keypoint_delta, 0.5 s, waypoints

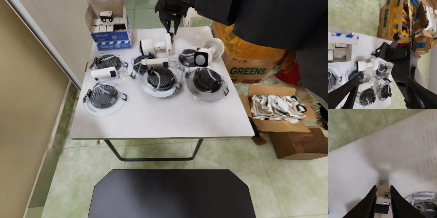R 30 320 519, 4 99 10, 95 -1 -31, 22. L -127 97 456, 56 71 44, 75 -65 10, 74. Base. Camera 360, 0 87 50, 100 0 0

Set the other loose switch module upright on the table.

R534467501508492524467495541 L499500500504497501497503500 B500500503
